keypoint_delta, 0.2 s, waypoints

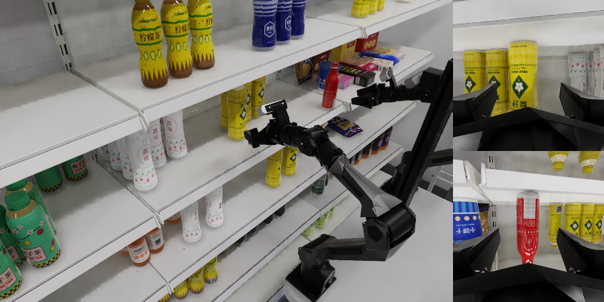R 487 550 1115, -81 33 48, -51 -1 -86, 77. L 99 529 844, -50 38 78, -85 -1 -53, 82. Camera 928, 0 58 81, 100 0 0

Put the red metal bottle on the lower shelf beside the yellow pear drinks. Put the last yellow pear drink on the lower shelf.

R486477509505511501502513493 L479493542501504502511505502
